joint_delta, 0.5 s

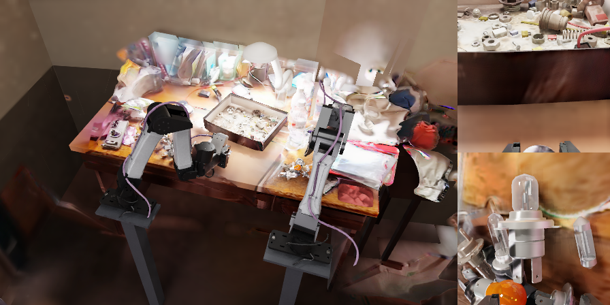R joints -6 117 88 -64 -24 -12, 378 -283 76, 1 41 -91, 9 -91 -41, 33. L joints -50 123 31 79 -35 -7, 344 48 59, 95 -25 -19, -25 -97 0, 16. Camera -674 -285 1038, 69 22 -68, 30 -95 0

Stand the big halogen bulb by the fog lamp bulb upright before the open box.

R521524448579475516501 L500500500500500500494
